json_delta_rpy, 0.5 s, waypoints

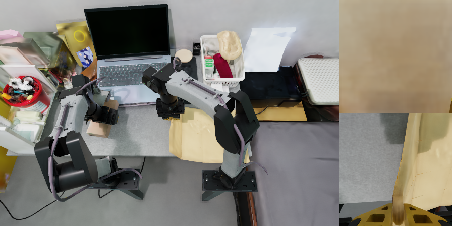R 217 -4 131, -5 -7 -100, -1 -100 7, 8. L 229 283 94, 19 -4 -98, -14 -99 1, 80. Camera -139 -17 857, 46 3 -89, 2 -100 -2

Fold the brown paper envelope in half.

{"right": {"position": {"x": 3.9, "y": -69.5, "z": 56.1}, "rotation": {"roll": 3.8, "pitch": -2.5, "yaw": 0.8}, "grip": 0.00}, "left": {"position": {"x": 0.0, "y": -0.1, "z": -0.1}, "grip": 0.74}}
